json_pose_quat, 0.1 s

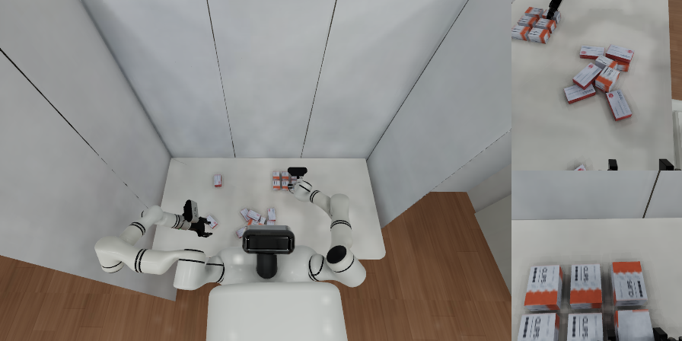R 525 -182 28, 50 -1 -86, -1 -100 0, 45. L 241 266 159, 11 -53 -84, -98 -20 0, 49. Camera -159 16 1396, 50 2 -87, -1 -100 -2
{"right": {"position": [0.525, -0.182, 0.028], "rotation": [0.003, 0.965, -0.006, 0.261], "gripper": 0.045}, "left": {"position": [0.241, 0.266, 0.159], "rotation": [0.177, 0.744, -0.605, 0.219], "gripper": 0.049}}

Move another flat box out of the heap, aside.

{"right": {"position": [0.525, -0.182, 0.031], "gripper": 0.053}, "left": {"rotation": [0.178, 0.745, -0.605, 0.218], "gripper": 0.050}}
